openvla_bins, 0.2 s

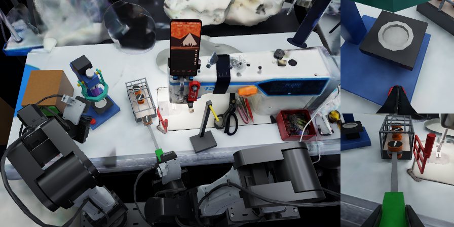R -24 137 788, -33 -65 69, 94 -32 15, 22. L -267 18 863, 34 -30 89, 90 39 -22, 0. Camera 826, 0 -47 -88

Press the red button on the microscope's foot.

119 129 115 126 120 117 0 128 128 128 128 128 128 0
